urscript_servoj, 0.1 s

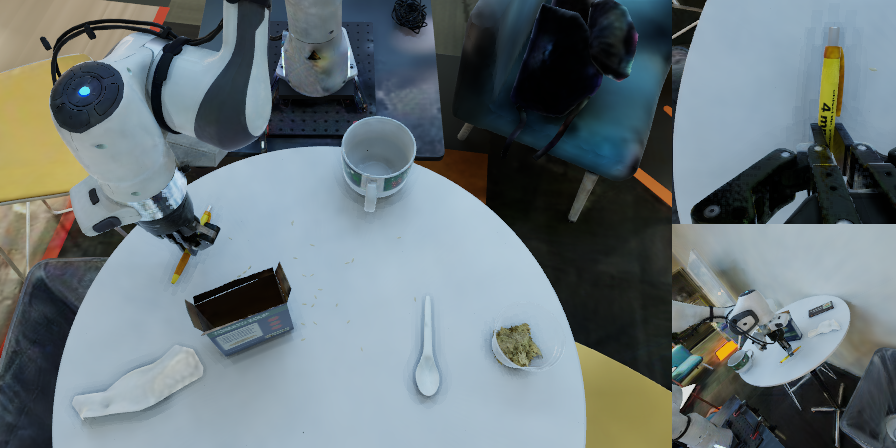R joints -24 6 4 -127 0 134 -3, 506 -184 39, -2 1 -100, 32 95 0, 11. Camera 814 39 725, -45 0 -89, 0 100 0
servoj([-0.4271, 0.1092, 0.0772, -2.2178, 0.0027, 2.3332, -0.0587])
rq_move(222)

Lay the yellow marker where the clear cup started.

servoj([-0.3845, -0.0579, 0.1190, -2.4303, 0.0191, 2.4022, 0.0165])
rq_move(255)
